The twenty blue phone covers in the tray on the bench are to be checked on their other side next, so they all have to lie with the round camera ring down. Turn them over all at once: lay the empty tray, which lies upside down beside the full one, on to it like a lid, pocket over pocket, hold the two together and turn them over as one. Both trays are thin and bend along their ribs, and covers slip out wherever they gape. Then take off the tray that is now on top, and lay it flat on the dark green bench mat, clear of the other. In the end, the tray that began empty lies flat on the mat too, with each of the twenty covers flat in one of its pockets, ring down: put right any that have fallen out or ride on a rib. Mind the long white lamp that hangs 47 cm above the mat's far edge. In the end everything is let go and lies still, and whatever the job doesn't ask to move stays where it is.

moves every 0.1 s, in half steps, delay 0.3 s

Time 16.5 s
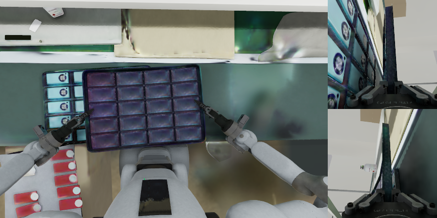C587 R543716268423510563513599500011e636635180 L427713257576507565510401499011e358624173

R436490500e486534491 L435500510502488502490
R422488502502498504490 L419504510502486502490
R448486501 L448502507502492502490
R448486501 L446504507502490502490
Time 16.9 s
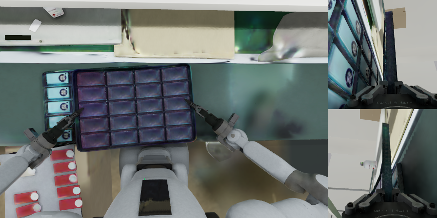C587 R532716269423510563514599500011e634640180 L416713258570507571510401499011e358623171

R436490502 L433500508502486502490
R422488502500498502490 L417504507502484502490
R448486499 L448504505502492502490e503510480
R448486499e480532495 L446504507502492502490e505516476
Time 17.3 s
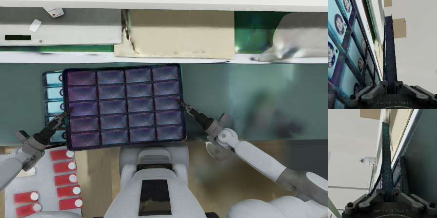C587 R520716270422510562514599501011e631647180 L404714259565507576511401499011e358622171

R434494500e472546494 L433502508502488502490
R420490502502498502490 L417504509502486504490
R448486501 L448502507502492502490
R452492499 L454508507502496504490
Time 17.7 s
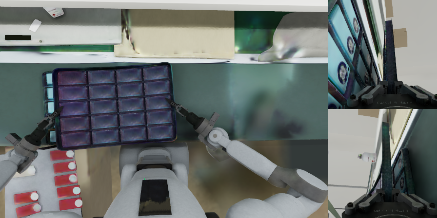C587 R509717270422512562515599500011e628653181 L392714259560507580512401500011e359624168

R448504499502500500490 L452512507502496504490
R442504499502500498490 L448514505502496506490e511532479
R452498499 L460512504e511532479
R462496500e476526495 L466508504502498504490
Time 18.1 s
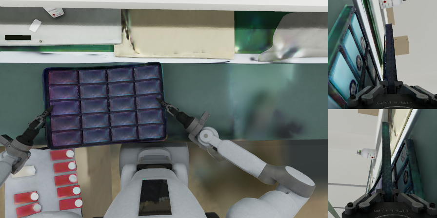C587 R498718271422513562516599501011e622661182 L382716260556508583515401500011e360626167

R472500498502498500490e480522493 L478512505
R480502499 L486514503500498504490
R484502497500500500490 L490514501
R486500497 L492512500e507518488
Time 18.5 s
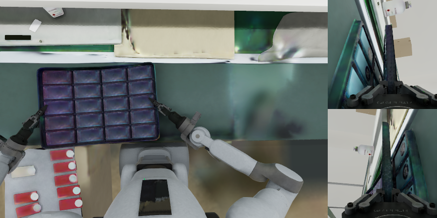C587 R491721271423514562519598501011e618666183 L374719261555509583518402499011e361631164

R488498497 L492512500500500502490e509518488
R488498497502498500490 L492510500
R486498497 L494510500500498502490
R488498497 L494510500500498502490
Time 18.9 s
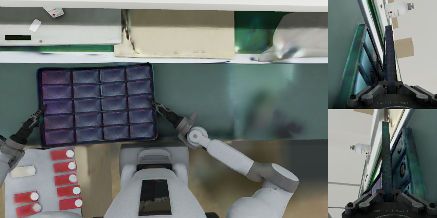C587 R489723271423516562521598501011e616668182 L372721261554510583520402500011e362634164

R488496497 L496508500
R490492497 L498504500
R492490496
R494490496
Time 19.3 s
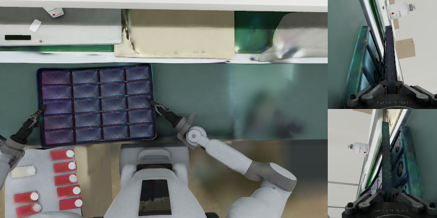C587 R488725271423517562522597501011e615669183 L371722262553511584521402500011e363636163

R494490496
R494490496
R494494496
R496494498
R496496498
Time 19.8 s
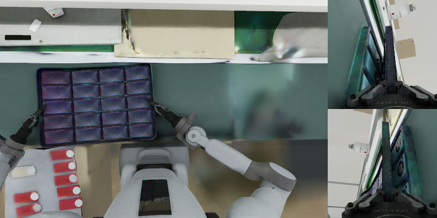C587 R487725271423516562522598501011e614670183 L371723262553511584521402500011e363636163

R496496498
R498496498
hold
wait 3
R494500500 L498502498
